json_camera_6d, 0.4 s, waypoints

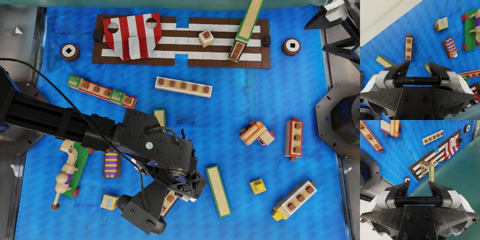R 276 -163 484, -39 -5 92, -77 -53 -35, 58. L -35 131 572, -17 37 91, -84 -53 6, 57. Camera 678, 0 -20 -98
{"right": {"position": [0.276, -0.163, 0.484], "rotation": [-0.508, 0.845, -0.167, -0.768, -0.533, -0.355], "gripper": 0.058}, "left": {"position": [-0.035, 0.131, 0.572], "rotation": [-0.509, 0.759, -0.407, -0.843, -0.534, 0.059], "gripper": 0.057}}

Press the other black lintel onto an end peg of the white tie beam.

{"right": {"position": [0.273, -0.163, 0.487], "rotation": [-0.505, 0.847, -0.169, -0.770, -0.530, -0.355], "gripper": 0.059}, "left": {"position": [-0.017, 0.159, 0.564], "rotation": [-0.574, 0.709, -0.411, -0.803, -0.584, 0.114], "gripper": 0.056}}
